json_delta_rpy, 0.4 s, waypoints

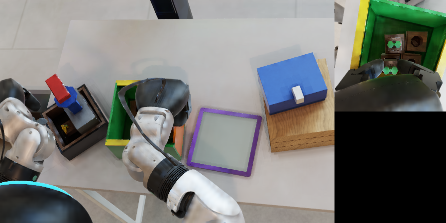R 340 44 57, -10 23 -97, 97 23 -5, 21, tips -20 75 128, -21 101 123, -51 43 53. L 326 261 106, 15 -22 -96, 78 62 -2, 26, tips 20 64 126, 15 91 124, 47 33 51. Camera 1 -199 854, 40 25 -88, 12 -97 -23

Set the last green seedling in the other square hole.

{"right": {"position": {"x": -0.1, "y": -0.2, "z": -6.3}, "rotation": {"roll": -0.7, "pitch": 0.3, "yaw": 0.0}, "grip": 0.18, "thumb": {"thumb_x": 0.0, "thumb_y": -0.2, "thumb_z": 0.1}}, "left": {"position": {"x": -0.2, "y": 0.1, "z": -0.1}, "rotation": {"roll": 0.1, "pitch": 0.0, "yaw": 0.0}, "grip": 0.32, "thumb": {"thumb_x": 0.0, "thumb_y": 0.2, "thumb_z": 0.0}, "index": {"index_x": 0.1, "index_y": 0.2, "index_z": 0.1}}}
